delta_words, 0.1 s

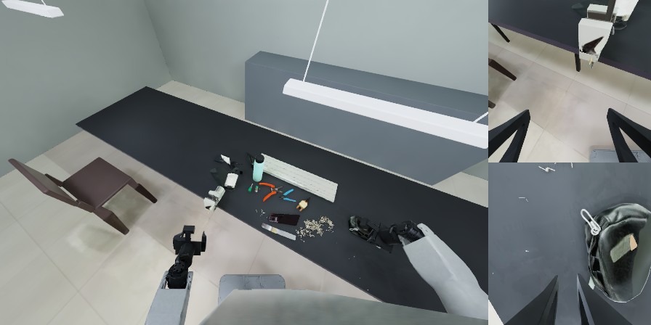R 608 820 151, -7 99 8, 64 -1 77, 20. L -237 780 170, -7 62 78, 99 13 -1, 89. Base. Camera 916, 0 80 60, 100 0 0

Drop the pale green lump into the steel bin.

R right 53 near 20 cw 5 tipleft 1 open 1 B500500500
